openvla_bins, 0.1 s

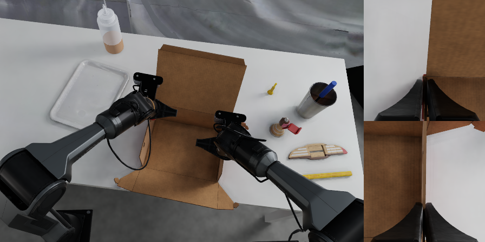R 124 84 797, 7 20 98, 98 16 -10, 3. L -90 -42 834, 5 -5 100, 98 19 -4, 5. Camera 851, 5 -41 -91

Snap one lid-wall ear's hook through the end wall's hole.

128 128 128 128 128 128 58 128 128 128 128 128 128 0
